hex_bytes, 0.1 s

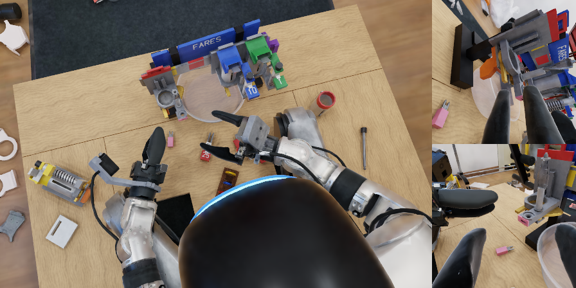R -8 629 171, -93 15 33, 34 4 94, 59. L -119 649 165, 17 9 98, 47 -88 0, 12. Camera 942, 0 97 22, 100 0 0

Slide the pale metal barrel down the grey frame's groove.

7EB84476779C7F97EE4BB81B7F87EF81F7DD879DC8
